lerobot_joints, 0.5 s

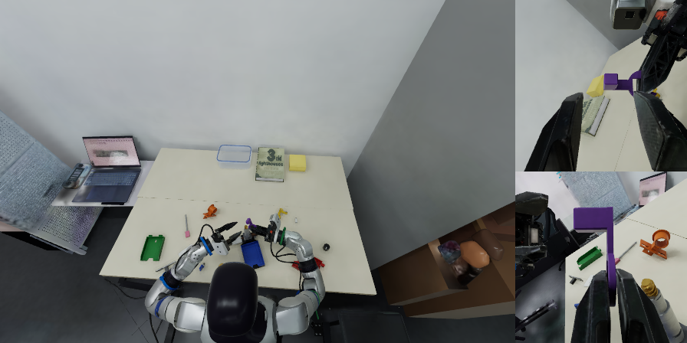R joints -35 -35 7 -7 65 46 39, 307 -15 188, 27 96 -2, 83 -25 -50, 4. L joints -21 56 -11 -40 -16 11 -23, 284 40 241, 58 -81 -4, -56 -36 -75, 35. Camera -48 -63 1021, 62 3 -79, 2 -100 -2
{"right_j1.pos": -34.8, "right_j2.pos": -35.3, "right_j3.pos": 7.2, "right_j4.pos": -7.1, "right_j5.pos": 65.5, "right_j6.pos": 46.1, "right_j7.pos": 38.5, "right_grip.pos": 4, "left_j1.pos": -20.8, "left_j2.pos": 56.5, "left_j3.pos": -10.5, "left_j4.pos": -40.0, "left_j5.pos": -15.9, "left_j6.pos": 11.1, "left_j7.pos": -23.1, "left_grip.pos": 43}

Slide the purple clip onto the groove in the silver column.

{"right_j1.pos": -35.1, "right_j2.pos": -35.1, "right_j3.pos": 7.1, "right_j4.pos": -7.0, "right_j5.pos": 66.6, "right_j6.pos": 46.0, "right_j7.pos": 38.5, "right_grip.pos": 0, "left_j1.pos": -20.7, "left_j2.pos": 56.5, "left_j3.pos": -10.7, "left_j4.pos": -40.0, "left_j5.pos": -15.8, "left_j6.pos": 11.3, "left_j7.pos": -23.1, "left_grip.pos": 44}
